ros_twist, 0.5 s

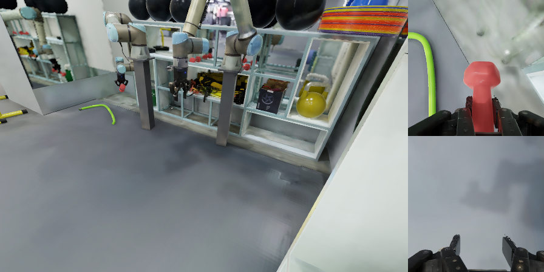R -450 -169 528, 0 0 -100, 90 -43 0, 59. L 276 828 249, 11 18 -98, 74 -67 -4, 27. Camera -1374 -565 890, 83 22 -52, 29 -96 6

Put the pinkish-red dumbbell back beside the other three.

right_twist: {linear: {x: 0.000, y: 0.000, z: 0.000}, angular: {x: 0.00, y: 0.00, z: 0.00}}
right_gripper: {position: 0.060}
left_twist: {linear: {x: -0.084, y: -0.223, z: 0.220}, angular: {x: -0.27, y: 0.38, z: -0.40}}
left_gripper: {position: 0.000}
